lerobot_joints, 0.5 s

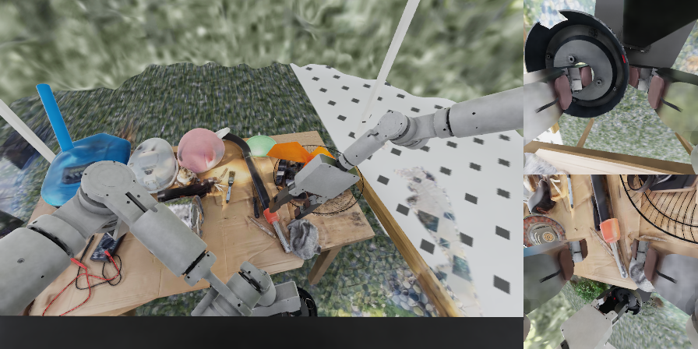R joints -3 65 137 73 -35 32 8, 496 -87 799, -1 50 -87, 2 -87 -50, 101. L joints 13 106 34 -102 -64 57 38, 189 -60 621, -1 -17 -99, -19 97 -17, 62. Torso joints 300. Base. Head 0 50. Camera 62 -2 1522, 65 0 -76, 0 -100 0
{"right_j1.pos": -3.3, "right_j2.pos": 65.5, "right_j3.pos": 137.0, "right_j4.pos": 73.3, "right_j5.pos": -35.2, "right_j6.pos": 32.4, "right_j7.pos": 8.0, "right_grip.pos": 100, "left_j1.pos": 13.4, "left_j2.pos": 105.9, "left_j3.pos": 33.5, "left_j4.pos": -101.8, "left_j5.pos": -63.6, "left_j6.pos": 56.6, "left_j7.pos": 38.4, "left_grip.pos": 61, "t1.pos": 299.7, "forward.pos": 0.0, "left.pos": 0.0, "turn_left.pos": 0.0, "pan.pos": 0.1, "tilt.pos": 49.9}

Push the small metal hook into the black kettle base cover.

{"right_j1.pos": -4.8, "right_j2.pos": 69.2, "right_j3.pos": 138.0, "right_j4.pos": 67.8, "right_j5.pos": -35.2, "right_j6.pos": 36.5, "right_j7.pos": 5.3, "right_grip.pos": 100, "left_j1.pos": 13.4, "left_j2.pos": 105.9, "left_j3.pos": 33.5, "left_j4.pos": -101.8, "left_j5.pos": -63.6, "left_j6.pos": 56.6, "left_j7.pos": 38.4, "left_grip.pos": 60, "t1.pos": 299.7, "forward.pos": 0.0, "left.pos": 0.0, "turn_left.pos": -0.1, "pan.pos": 0.1, "tilt.pos": 50.1}
